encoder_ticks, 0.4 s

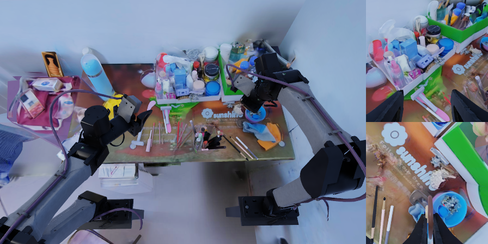R joints 10 95 81 -57 -4 -41, 367 -236 179, 31 12 -94, 75 -64 16, 5. L joints -18 61 32 9 22 9, 315 140 233, 71 -63 -32, -67 -75 -2, 44. Camera -23 13 854, 42 -1 -91, -2 -100 0
2158,3133,2974,1395,2002,1580,5,1841,2743,2417,2147,2296,2151,44

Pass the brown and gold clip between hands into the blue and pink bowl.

2120,3113,2847,1539,2129,1446,0,1846,2748,2391,2122,2306,2154,45
